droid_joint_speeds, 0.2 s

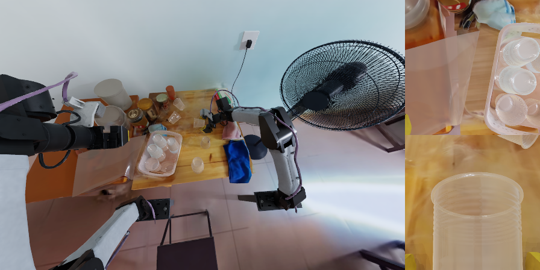R joints 24 143 99 -12 -52 -48, 445 35 20, -1 86 -50, 100 0 -2, 74. L joints 18 67 84 -81 8 16, 235 361 290, 46 0 -89, 0 -100 1, 92. Camera 46 73 638, 46 -6 -89, -6 -100 3

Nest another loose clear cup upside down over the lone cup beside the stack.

[0.00, 0.00, 0.00, 0.00, 0.00, 0.02, 0.28, 0.00, 0.00, 0.00, 0.00, 0.00, 0.00, 0.02]
